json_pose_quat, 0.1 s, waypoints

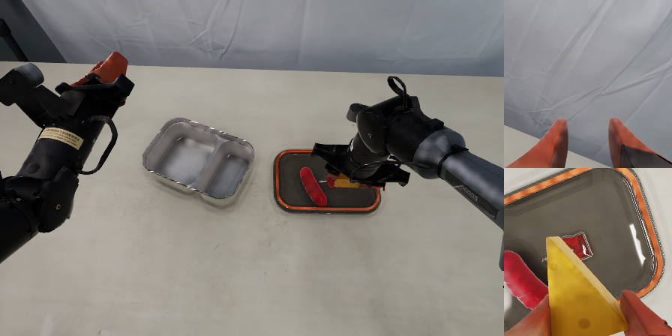R 378 -170 88, 17 -5 -98, -32 -95 -1, 45. L 424 226 303, 99 -14 -1, -11 -81 57, 30. Camera 64 2 648, 50 2 -86, 5 -100 0
{"right": {"position": [0.378, -0.170, 0.088], "rotation": [0.009, 0.982, -0.164, 0.090], "gripper": 0.045}, "left": {"position": [0.424, 0.226, 0.303], "rotation": [0.259, 0.693, 0.166, 0.653], "gripper": 0.030}}

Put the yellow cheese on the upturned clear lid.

{"right": {"position": [0.390, -0.193, 0.076], "rotation": [0.016, 0.968, -0.233, 0.089], "gripper": 0.039}, "left": {"position": [0.424, 0.225, 0.304], "rotation": [0.260, 0.693, 0.164, 0.652]}}
